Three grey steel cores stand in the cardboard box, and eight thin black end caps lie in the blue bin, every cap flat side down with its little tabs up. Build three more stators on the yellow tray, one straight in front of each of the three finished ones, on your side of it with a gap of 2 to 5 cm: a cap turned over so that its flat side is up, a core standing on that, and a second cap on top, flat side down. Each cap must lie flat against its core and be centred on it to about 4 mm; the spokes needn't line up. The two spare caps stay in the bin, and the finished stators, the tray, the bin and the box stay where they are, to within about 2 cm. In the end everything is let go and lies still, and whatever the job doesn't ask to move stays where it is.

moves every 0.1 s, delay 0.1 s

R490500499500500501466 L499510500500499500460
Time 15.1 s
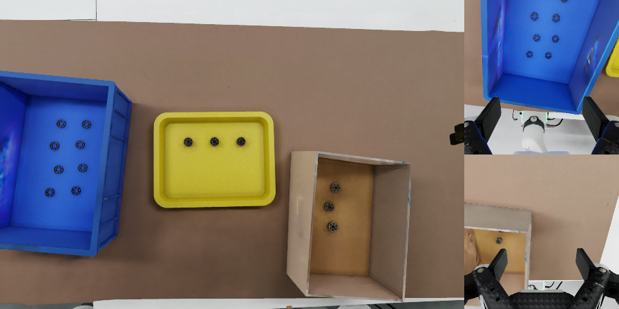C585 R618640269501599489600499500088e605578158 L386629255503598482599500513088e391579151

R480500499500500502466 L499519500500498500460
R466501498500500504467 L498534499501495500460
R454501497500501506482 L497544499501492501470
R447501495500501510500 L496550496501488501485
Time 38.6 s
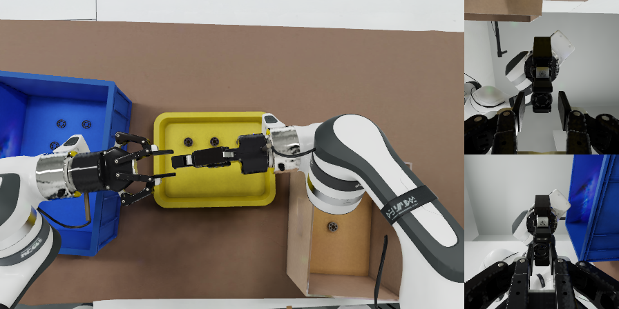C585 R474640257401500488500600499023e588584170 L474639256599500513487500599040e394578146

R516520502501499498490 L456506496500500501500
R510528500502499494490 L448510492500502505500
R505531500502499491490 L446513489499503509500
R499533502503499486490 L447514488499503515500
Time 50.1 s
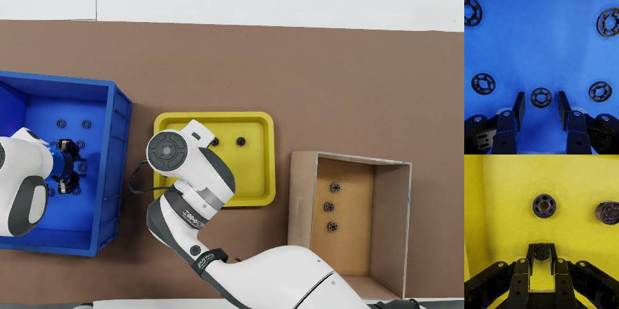C585 R474712260500600500599500513023e555608181 L399712256500600500496500600038e393581157

R500500500500500500520 L500500500500500500462
R500500500500500500513 L500500500500500500477
L500500500500500500477
L500500500500500500477
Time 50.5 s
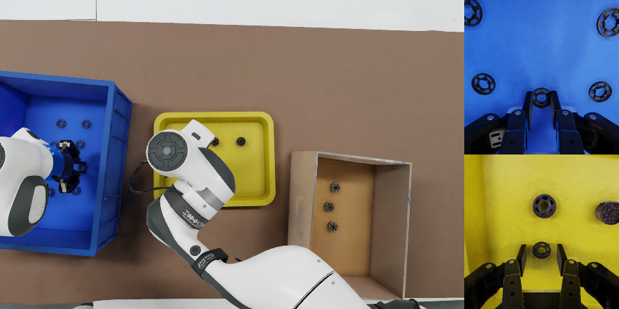C585 R474712260500600500599500513043e555608181 L399712256500600500496500600023e393581157

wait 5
R500490500500500500512 L500490500
R500480500500500500512 L500481500
R501468500500500500512 L500465499
R503460498 L501451498
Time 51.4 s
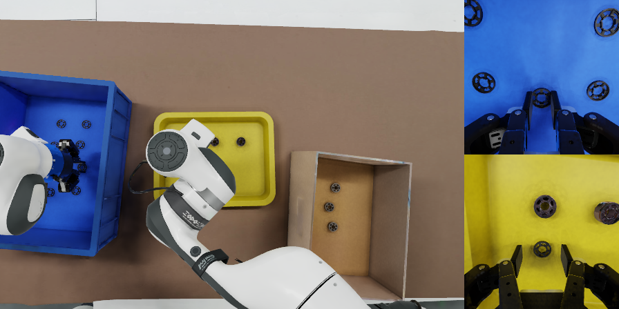C585 R474710261499600501599501513054e556607180 L399711256500600499496501600023e393581157

R505460497499500502500 L502441496502499497490
R505462497498500505500 L504438495502499494490
R506467497497500510500 L506439493502499489490
R506471494495500515500 L508442493502500485490
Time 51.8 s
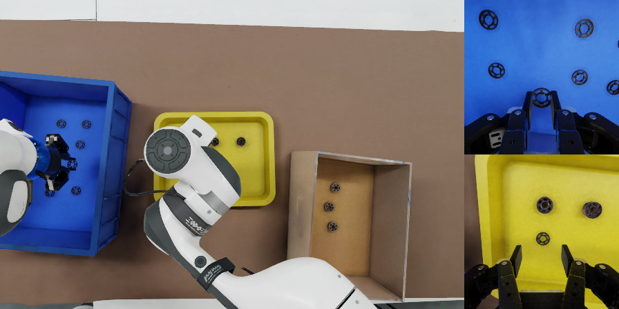C585 R474697262495600502599504512055e560601178 L399694257501600499494501600023e394579149

R505472493495499522500 L509444494503501480490
R505471493495498526500 L509445495503501476490
R506470492495498528500 L511445495503501473490
R507469491496498529500 L512444496504501471490
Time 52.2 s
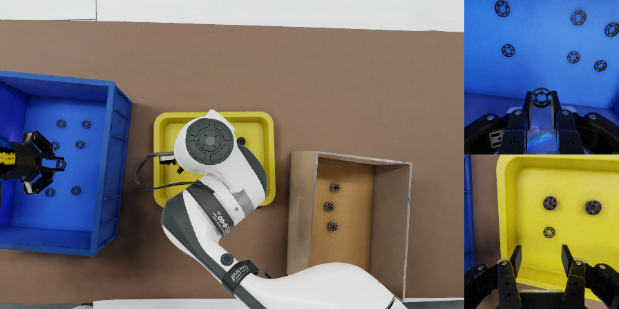C585 R475689261473596498596527511055e569595176 L400678256520598500493501600023e393578142

R506469491496498529500 L520446497504501469490
R505469492497498529500 L526447498505501469490
R505469493497498529500 L536454498505500469490
R504468495498499529500 L543460498505500469490
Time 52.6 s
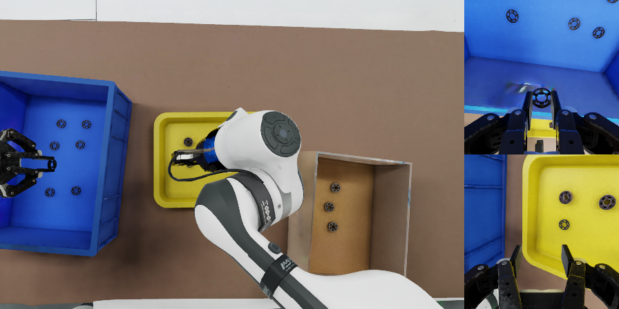C585 R476680260447584493584554509055e578589173 L405664256546589503492501600023e392578139

R504467497498499529500 L549468497506500469490
R503466498499499529500 L551473497506500469490
R502465498498499530500 L552477496506500469490
R502464497498499530500 L552480495505499468490
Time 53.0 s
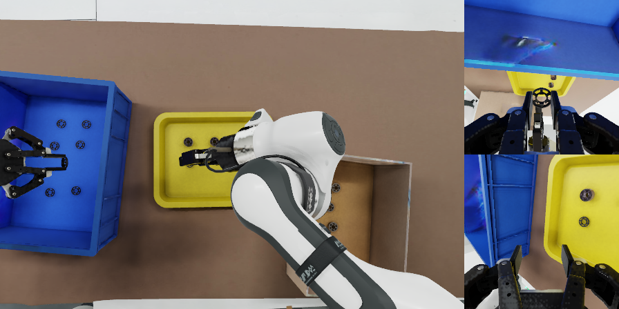C585 R478672259426567491566575507055e583585170 L418656257569572505491501600023e391578138

R502462497498498531500 L551482494505498468490
R502460498498499531500 L550482495505498468490
R502459499499499531500 L549483496505498469490
R502458500499499532500 L548483497505497469490
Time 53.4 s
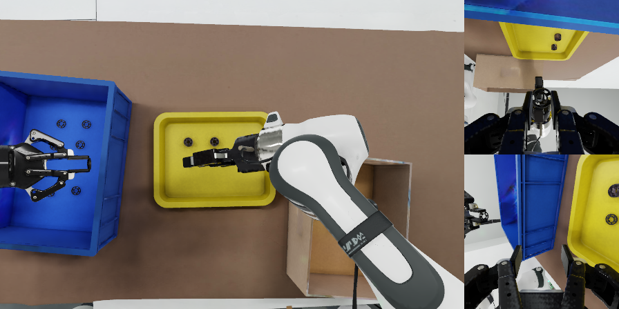C585 R479664258412547488546588503055e587584170 L431651256585552507491501600023e391578139

R502457501500500532500 L547483498505497470490
R502456502500500532500 L546483499505497470490
R501456504500501528500 L545483499504497473490
R499456505501501525500 L544484500504496475490
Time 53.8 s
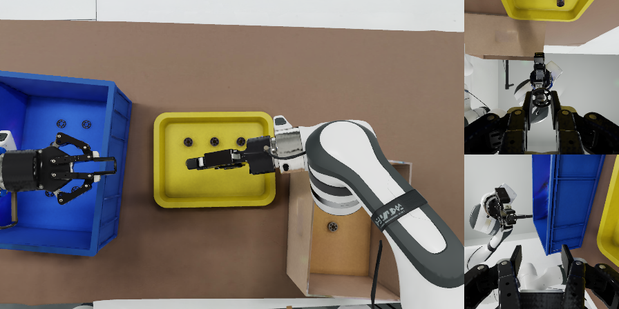C585 R481654256403518486518598499055e589584170 L448645255597523508491501600023e391578141

R495457506502501519500 L543485501504496479490
R493457506502502515500 L542487501503496483490
R494465506502502511500 L530491501503496488490
R493469507503502509500 L525493501503496491490
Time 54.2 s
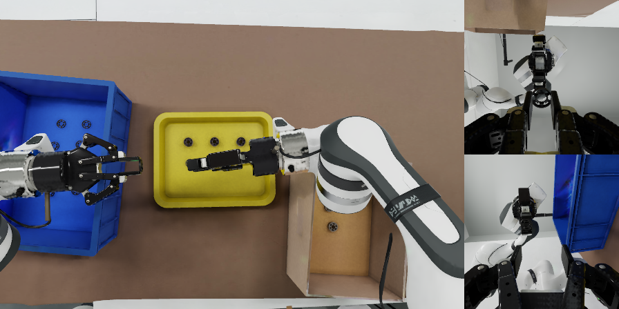C585 R480648255401507486507600498055e590584170 L459642255599507509491502600023e391578144

R493473507503502508500 L521493502503495493490
R494477509502502507500 L514495503502495495490
R493480509502502507500 L513497503502495496490
R491482510502502507500 L513499504502495497490
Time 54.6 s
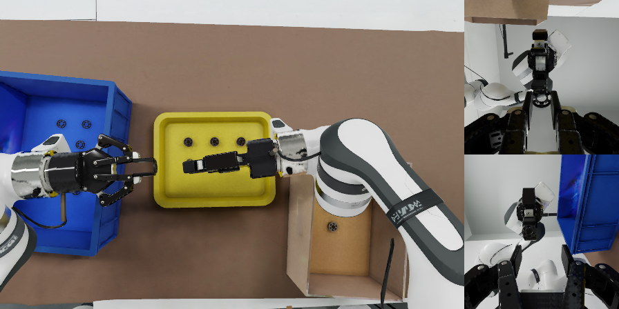C585 R478644254401505485506600498055e590583169 L465639254600502508492502600023e392578145

R489482511502502506500 L512500505502495498490
R488483511502502506500 L513501506502495498490
R487483512502503506500 L512501507502494498490
R486484514502503506500 L511501508502494498490
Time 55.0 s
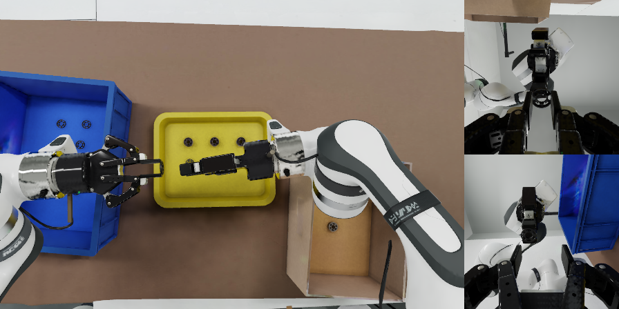C585 R477644253401505485505600498055e590583169 L469639254600502508492502600023e393578145

R487485515502503506500 L511501508502494498490
R489486515502503505500 L510502508502495498490
R491486516502503505500 L510502509502495499490
R492486517502503505500 L511502509502495499490
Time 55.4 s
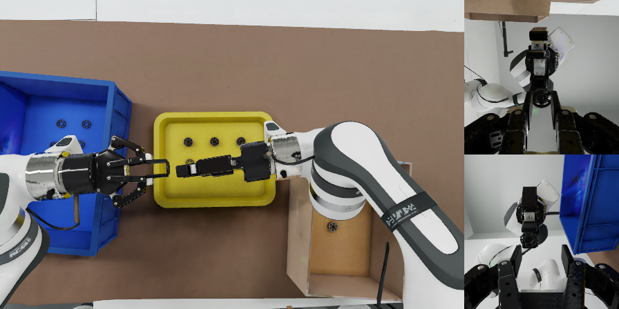C585 R475643252401504485505600498055e590583169 L472639254600501508492502600023e393578145

R492486517502503505500 L509501510503495499490
R492486517502503505500 L506501510503495498490
R492487516502503505500 L504501510502495498490
R493487516502503505500 L502501510502494498490
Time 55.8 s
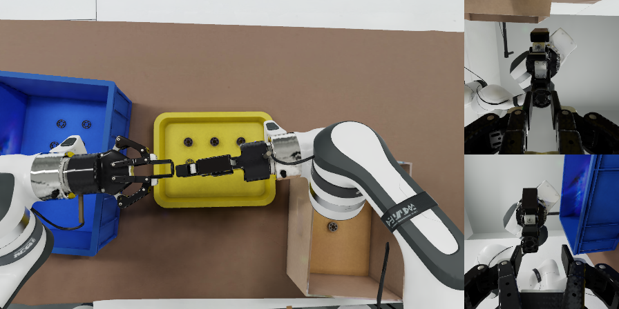C585 R475643252401504485505600498055e590583169 L473639254600502508492502600023e394578145

R493487516502503505500 L502501510502494498490
R493487516502503505500 L502500509502495498490
R492487516502503505500 L502501509502495498490
R492487516502503505500 L502501509502495498490
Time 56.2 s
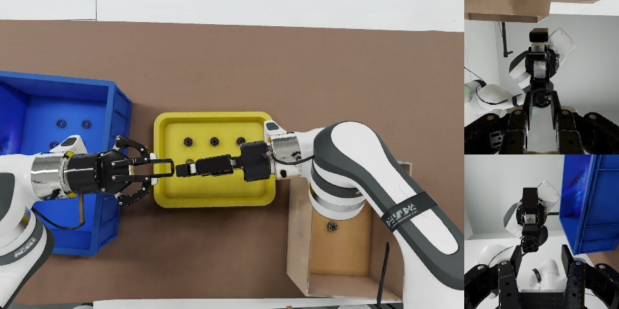C585 R475642253401504485504600498055e590583169 L473639254600501508492502600023e394578145

R493490514502502505500 L502501509502495498490
R494492512502502504500 L502501509502495498490
R495493512502502504500 L502500509502495498490
R495494512502502504500 L502501507502496499490
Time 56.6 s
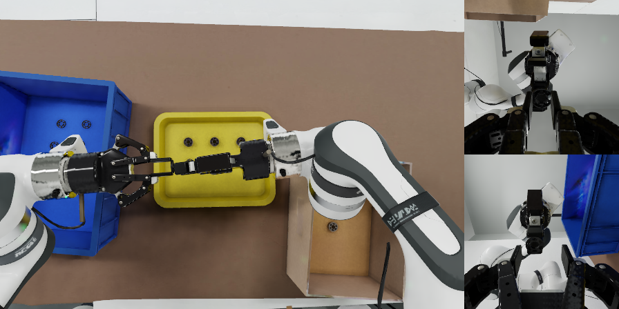C585 R475641253401503486503600498055e589583169 L473639255599500510490501599023e394578145

R495494512502502504500 L502502503501497500490
R495494511502502504500 L501501502
R495494511502501504500
R495494511502501504500
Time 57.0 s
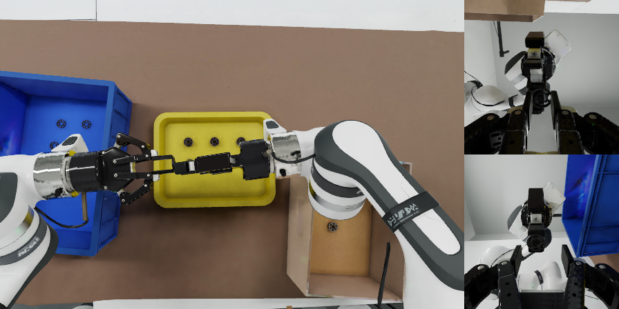C585 R475641253401503486503600498055e589583169 L474639256599501511489501599023e394578146

R495494511502501504500
R495494511502501504500
R495494511502501504500
R495496510502501503500
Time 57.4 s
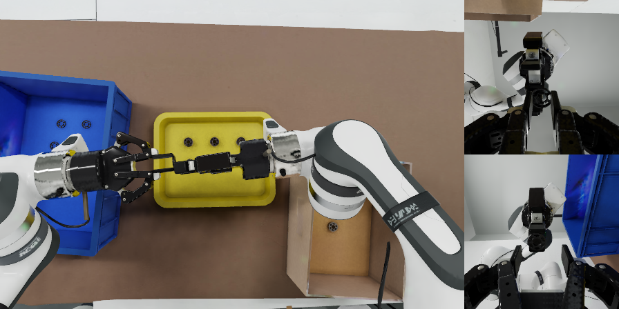C585 R474641254401502486502600499055e589584169 L474639257599500512488501599023e394578146

R497498508 L499500498
R498499505 L499500498
R500499503 L499500498
R500498501 L499499498
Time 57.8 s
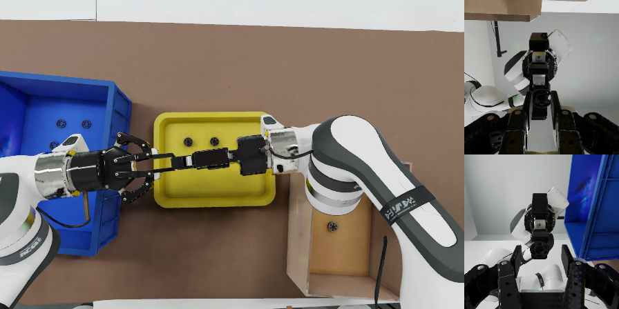C585 R473640256401501487501600500055e589584171 L474639257599500513487500599023e394578146

L499499498
L499499498
L499498498
L499498498
L499498498
L499498499
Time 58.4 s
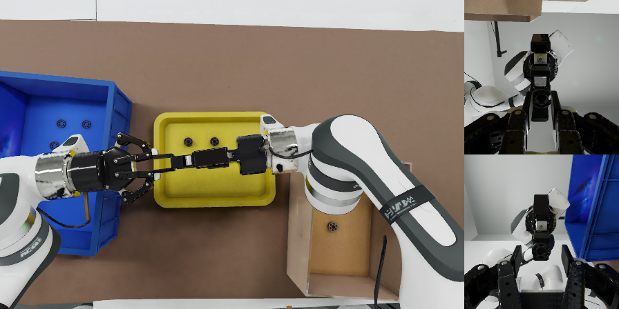C585 R473640256401501487501600500055e589584171 L474640256599500513487501599023e394578146

L499498499
L499498499
R501499499500500501460 L499498499
R501499499500500501460 L499498499
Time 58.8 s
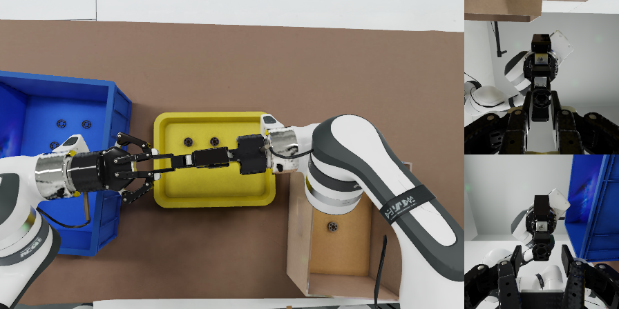C585 R473640256401500487500600500055e589584171 L474640256599500513487501599023e394578146

R501500499500500500460 L499498499
R501500498500500500461 L499498499
R501500498500500500477
R501500499500500500477
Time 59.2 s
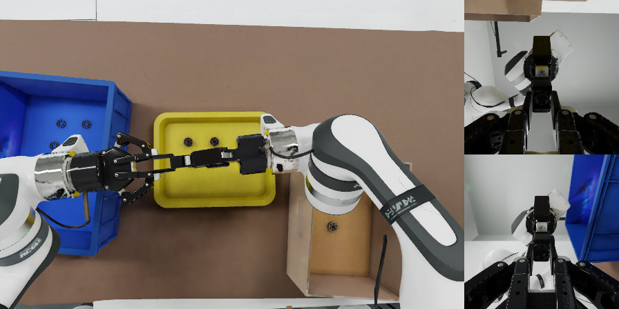C585 R473640257401500488500600500024e589584171 L474639256599500513487500599023e394578145

R501501499499500500477
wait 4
L500499499500500500517
L500500499500500500517
L500500499500500500517
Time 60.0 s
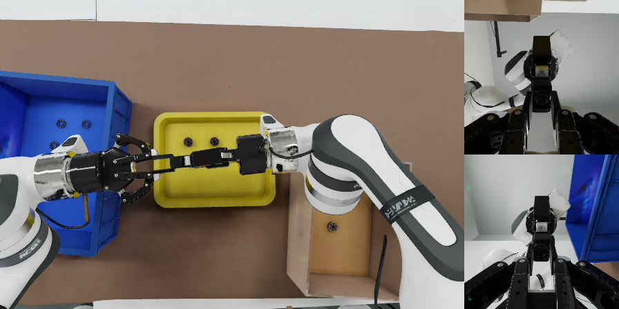C585 R473640256401500488500600500024e589584171 L474639256599500513487500599027e394578145

L500500500500500500509
hold
R500500498
L500502501
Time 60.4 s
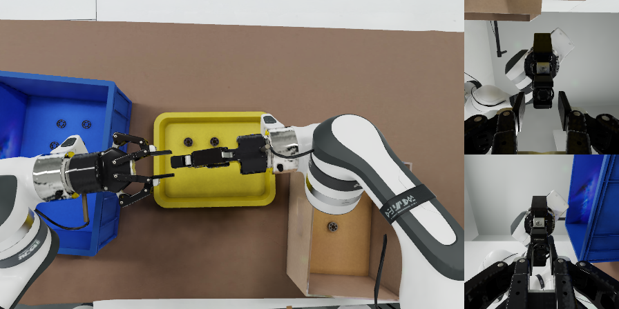C585 R473640257401500488500600500024e589585171 L474638256599500513487500599040e394578145

L500502501
L500502501
L500502501
L500502501
R510500499 L491502500
R519500500 L481502499
R523509501500499499490 L467504496
R525517502 L457506492500501501500
R522523500502499494490 L452509487500503505500
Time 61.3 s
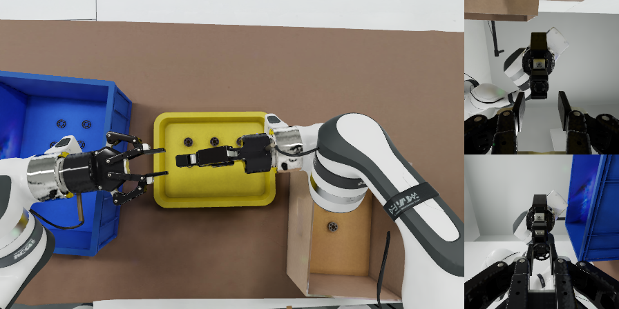C585 R477642258401499488499600498024e589585171 L467640257599500515485501599040e393578144

R519528498503499490490 L450511484500503510500
R515532497505498484490 L451511483500504516500
R513534498505498479490 L452511482499504520500
R511534499505498474490 L453511482498504524500
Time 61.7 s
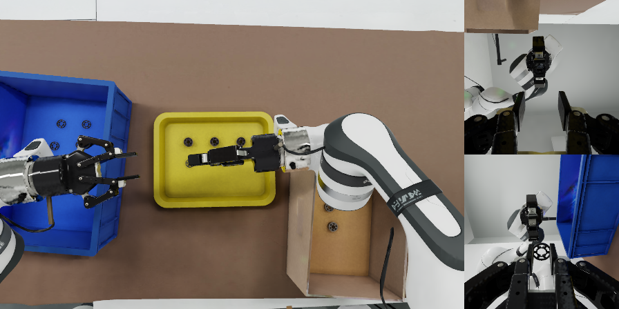C585 R481650258401508488509600499024e590584171 L453644254598511513487499599040e391578140

R509531499505499471490 L452512484497502527500
R507528500505499470490 L452513487497502529500
R506525501506499469490 L451512489498501530500
R506525503506499469490 L450512491498501530500
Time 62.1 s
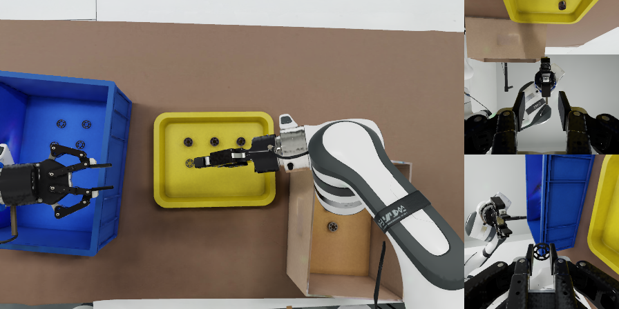C585 R484661257407535487535594502024e589584169 L440648249592537511489499599040e391578132

R507526505506500470490 L450513493498501530500
R508526507506500470490 L450514493498501530500
R508526507506500470490 L450514494498501530500
R508526508506500470490 L450514494498501531500
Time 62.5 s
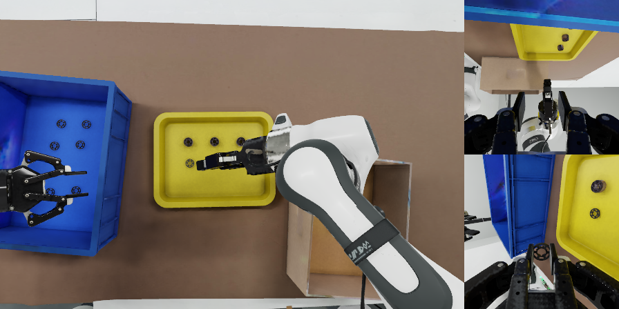C585 R486670256422561488561579506024e587583167 L426653245579561509491498600040e392578126

R507525510506500471490 L449513494497501531500
R506526512506500472490 L449513494498501531500
R506527514506500472490 L448513495498501531500
R505529516507500472490 L451519495498501531500
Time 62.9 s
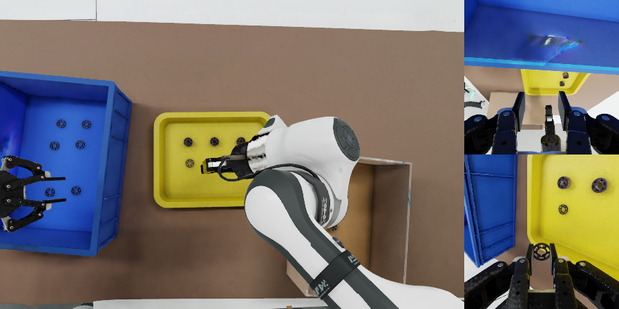C585 R488678255443582490581558508024e585584167 L412658242558581506493498600040e394578123

R504529518507500472490 L453523496498501531500
R503529518507499472490 L461531497498501531500
R502528518507499472490 L467538497498501531500
R503528517506499472490 L475544497499501530500
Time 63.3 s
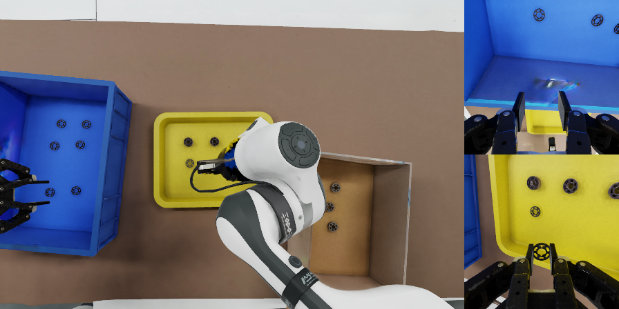C585 R490686255465593493593536511024e581586169 L402665241536593503495499600040e396578122

R503527517505499473490 L480548498499501529500
R503526518505499477490 L483549499499501525500
R503524519505499481490 L485549501499501521500
R503521519505499486490 L486548503499501515500
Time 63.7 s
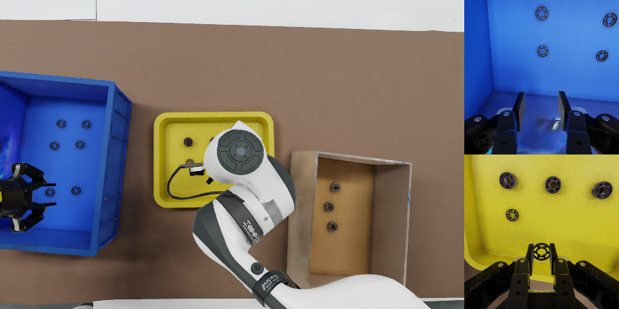C585 R492697255491599496599510512024e573591174 L399680239509600501495500600040e399578124

R504517518504499489490 L486547505499501510500
R503509517504499492490 L488535506499501507500
R502504516504500495490 L489530507500501505500
R501502515504500496490 L490526508500501505500
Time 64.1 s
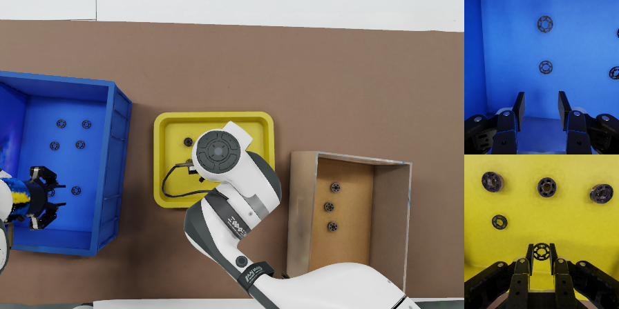C585 R492702256497600496599503512024e570594176 L397692238504600500495500600040e399578128

R501500514504499496490 L491518507500501504500
R501502514504499497490 L492517507500501504500
R500504514505499497490 L493516507500501504500
R500506514505499497490 L493515507500501504500
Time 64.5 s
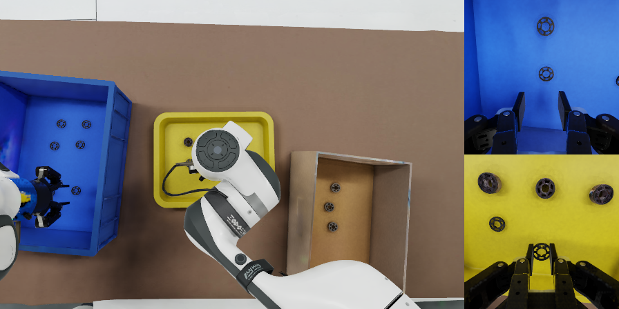C585 R493703257497600496599503511024e570594177 L397696238503600500495500600040e399578131

R500507514505499497490 L494514507500501504500
R499508514505499497490 L494513507500501504500
R499508515505499498490 L494513507500501504500
R498506515506499498490 L494512507500501504500
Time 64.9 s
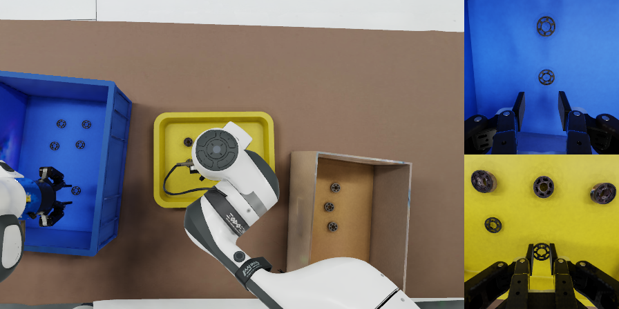C585 R493706256498600495599502511024e569595177 L397700238503600500495500600040e399578133

R498503515506499498490 L494513507500501503500
R498500515506498498490 L494513508500502503500
R499499514506498498490 L494513508500502503500
R499498514506498498490 L494510507500502503500
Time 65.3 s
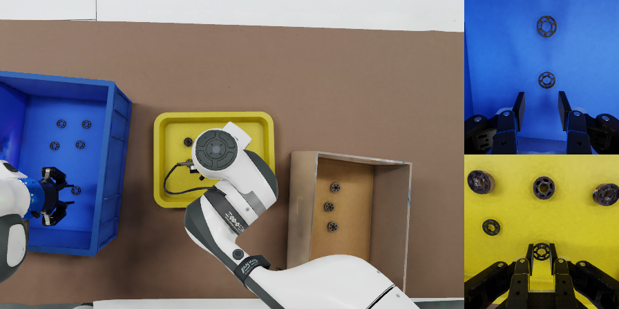C585 R493707256498600495599502511024e569596178 L397703238503600500494500600040e398578134

R499498514505499498490 L494507507500502503500
R499498514505499498490 L494505507500502504500
R499498514505499498490 L494503507500502504500
R499498514505499498490 L494503507500502504500
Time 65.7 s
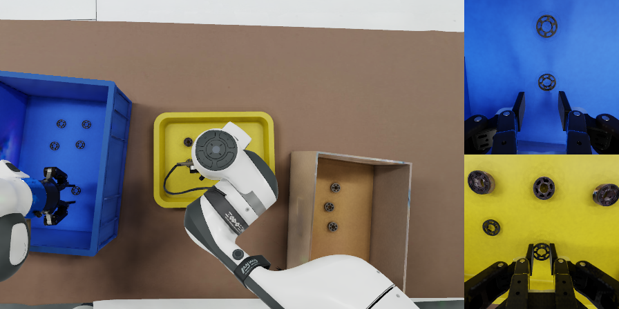C585 R493707257498600495599502511024e568596178 L397704238503600500495500600040e398578136

R499498514505499498490 L494503507500502503500
R498499513505499499490 L494503507500501503500
R497500509503499499490 L494503507500501503500
R498501505 L494503507500501503500
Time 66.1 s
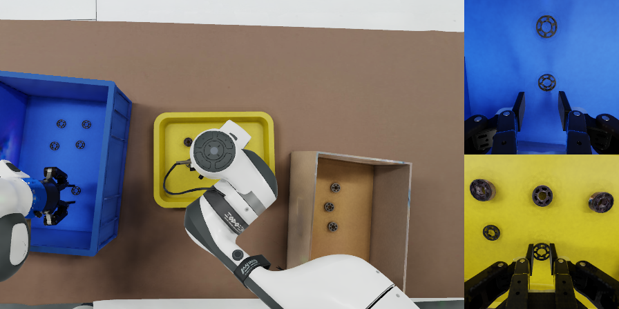C585 R493706259500600499599501512024e568596178 L397704238503600500495500600040e398578136

R498501503 L495503507500502503500
R499500503 L495503507500502503500
R500500503 L496502507
R500500502 L497502507
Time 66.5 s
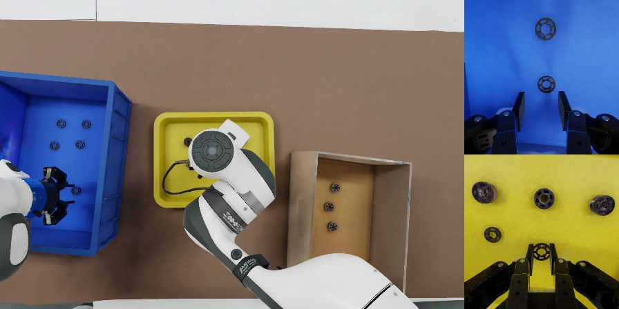C585 R493707259500600499599500512024e568596178 L396704238502600500495500600040e398578136

R500500502 L497501507
L497501507
L497501507
L496501507
L496501507
L498501506
L498501506
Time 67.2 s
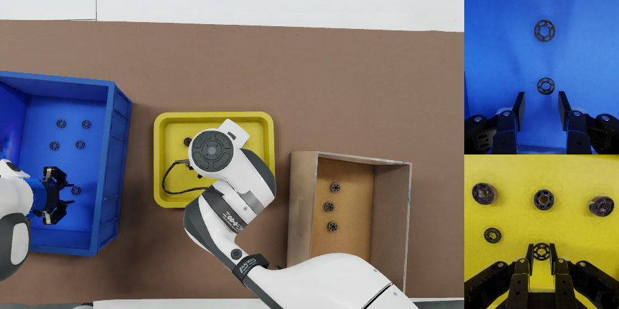C585 R493707260500600499599500513024e568596178 L396705238501600500496500600040e398578136

L499500506
L499500506
L499500506
L498500506
L498500506
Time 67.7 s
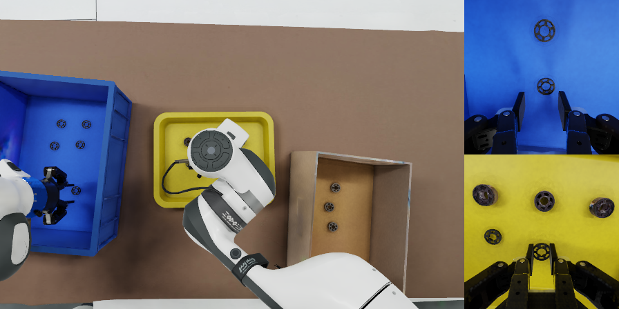C585 R492707260500600500599500513024e568596178 L396705238501600500496500600040e398578136

L499500506
L499500505
L499500505
L499500505
L499499505
L500499504
L500499504
L499499504
L499499504
L499499504
L499499504
R501502499 L499503504
R501505499 L499507503
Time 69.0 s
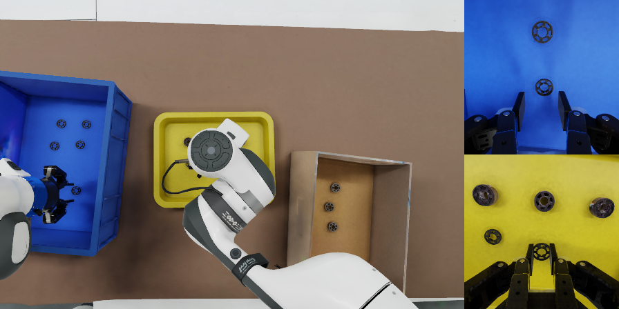C585 R492707260500600500599500513024e568597179 L395705239500600500496500600040e398578137

R501507499 L500509502
R501509499 L500511502
R501511499 L500511501
R501511499 L500510500
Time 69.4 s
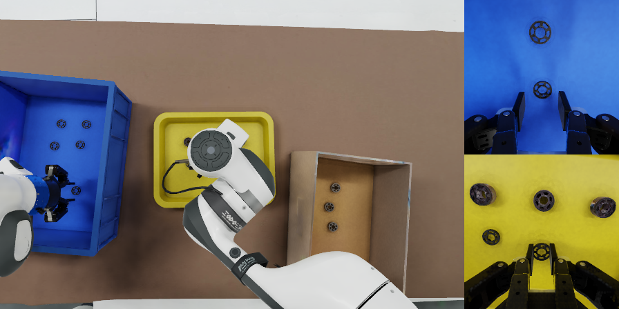C585 R493708260501600499599500513024e567597179 L395707239500600500496500600040e397578139

R501511500 L500510500
R500511500 L499510499
R500508501 L499510499
R499506501 L499510498
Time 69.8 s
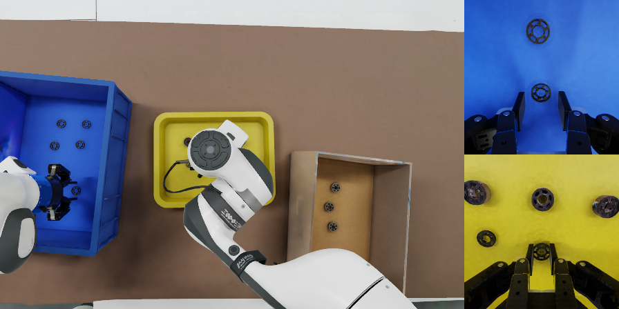C585 R493711259501600498599499513024e567598180 L395710240501600500496500600040e397578142

R499505502 L499508497
R498505503 L499506497
R499505502 L499504498
R499504501 L499504499
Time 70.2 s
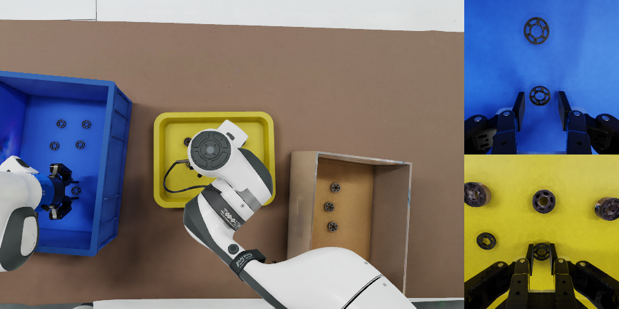C585 R493711260501600499599499513024e567598180 L396711240501600500496500600040e396578143

R500503501 L499503498
R500502501 L499503498
L499503498
L499502498
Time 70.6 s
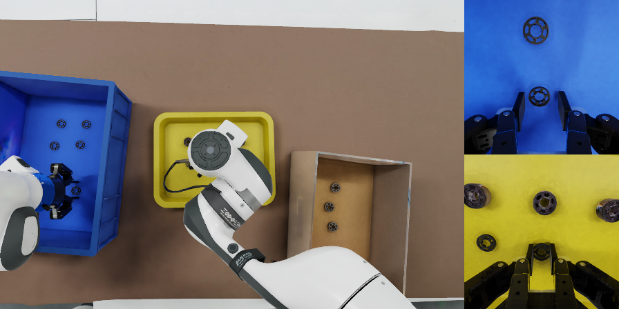C585 R492712260501600499599500513024e566598180 L396712240501600500496500600040e396578144

L499502498
L499502498
L499502498
L499502498
L499502498
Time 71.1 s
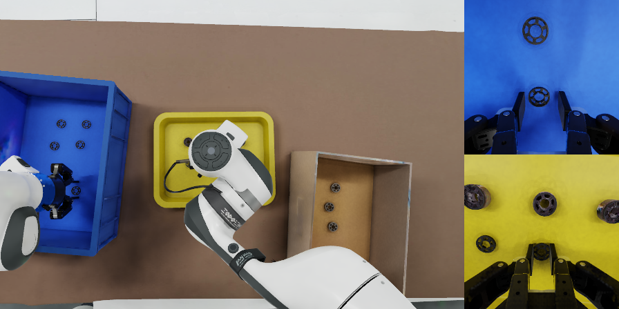C585 R492713260500600499599500513024e566598180 L396712240501600500496500600040e396578144

L499501498
L499501498
L499500498
hold
